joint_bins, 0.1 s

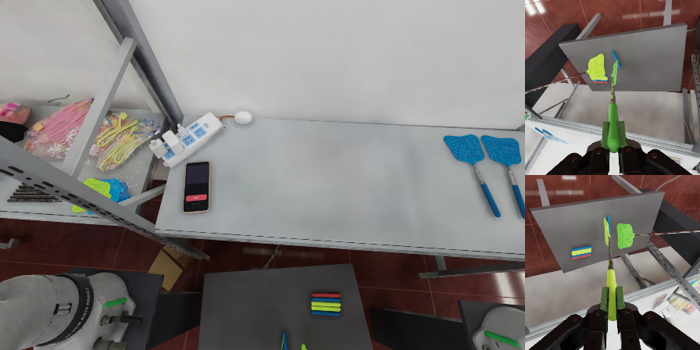R joints 124 -4 30 -147 -39 124 -2, -298 -201 161, 40 42 -82, -18 91 38, 12. L joints -38 -18 -114 -132 20 124 24, -348 168 163, 46 -35 -82, 17 94 -31, 11. Camera 62 65 659, 43 6 -90, 8 -100 -3

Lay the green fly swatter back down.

128 125 128 126 127 130 128 0 128 128 128 128 128 128 128 0
